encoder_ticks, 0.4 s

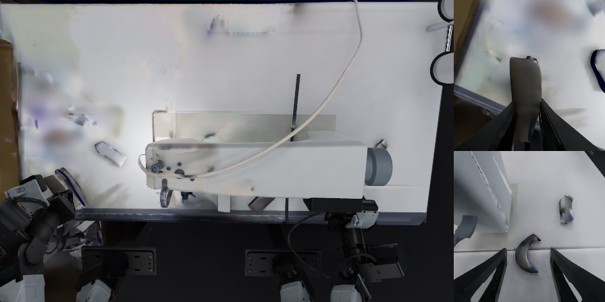R joints -61 75 18 -4 -42 -49, 210 -382 37, 76 0 -65, -2 -100 -1, 64. L joints 31 71 38 -42 1 3, 204 348 59, 23 12 -97, 46 -89 0, 32. Camera 480 -88 857, -19 2 -98, 0 -100 -2
1349,2903,2254,2006,1569,1494,64,2398,2858,2480,1575,2058,2082,32

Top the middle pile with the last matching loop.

1351,2928,2238,2050,1575,1496,64,2398,2871,2477,1585,2061,2087,29
